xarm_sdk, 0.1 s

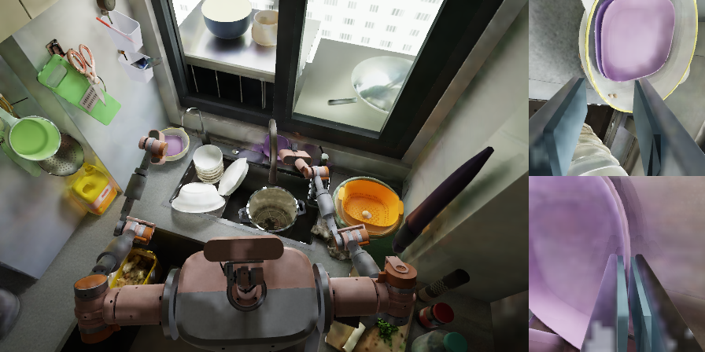R 819 -201 276, 86 20 -47, 8 -96 -26, 3. L 760 398 357, 55 1 -84, 84 2 55, 26. Camera -173 -20 1507, 56 -4 -83, -4 -100 2
right.set_servo_cartesian([818.7, -200.5, 276.1, -151.4, -57.7, -20.0])
right.set_gripper_position(37)
left.set_servo_cartesian([760.4, 397.7, 357.1, 146.7, 0.4, 91.5])
left.set_gripper_position(288)

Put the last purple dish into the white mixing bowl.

right.set_servo_cartesian([816.5, -206.4, 295.3, -151.5, -61.0, -21.5])
right.set_gripper_position(0)
left.set_servo_cartesian([736.5, 375.3, 368.1, 146.3, -0.3, 85.5])
left.set_gripper_position(284)
